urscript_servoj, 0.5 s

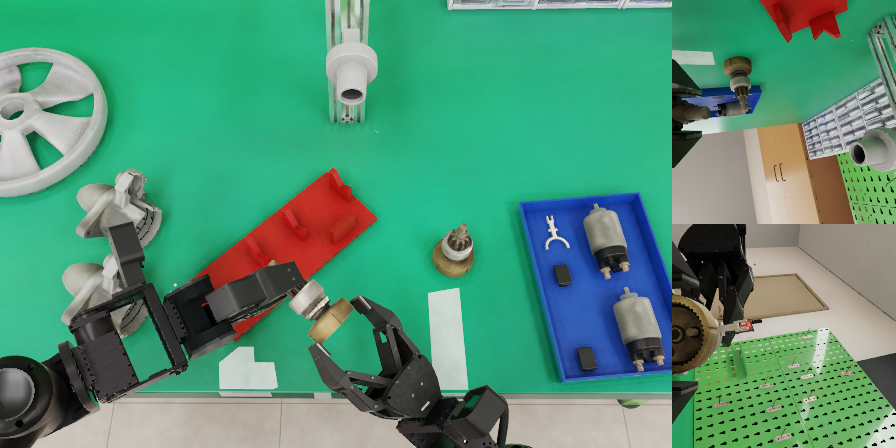R joints -5 -22 57 -72 -37 -53 16, 392 22 167, 60 70 38, 79 -59 -16, 73. L joints -1 45 -22 -107 115 32 4, 440 82 185, 53 -82 -24, -8 -32 94, 28. Camera 155 3 885, 46 3 -89, 2 -100 -2
servoj([-0.0817, -0.3848, 1.0033, -1.2636, -0.6461, -0.9282, 0.2725]) # right
rq_move(83) # right
servoj([-0.0102, 0.7860, -0.3794, -1.8710, 2.0144, 0.5535, 0.0701]) # left
rq_move(190) # left

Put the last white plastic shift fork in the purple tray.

servoj([-0.0600, -0.4538, 1.0040, -1.3784, -0.6267, -0.8860, 0.2189]) # right
rq_move(82) # right
servoj([-0.0108, 0.7851, -0.3774, -1.8722, 2.0154, 0.5531, 0.0664]) # left
rq_move(255) # left
